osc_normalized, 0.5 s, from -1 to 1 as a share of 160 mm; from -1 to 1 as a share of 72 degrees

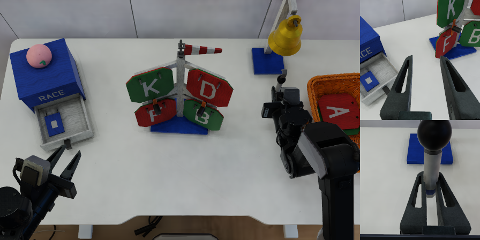R 504 -261 78, 97 3 -26, 3 -100 0, 13. L 262 260 273, 89 -37 -26, -39 -92 1, 34. Camera 39 25 1035, 36 0 -93, -1 -100 0

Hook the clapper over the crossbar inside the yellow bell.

[0.289, 0.005, 0.012, 0.002, -0.004, 0.001, 1.00, 0.001, 0.000, 0.001, 0.000, 0.000, 0.000, 0.27]
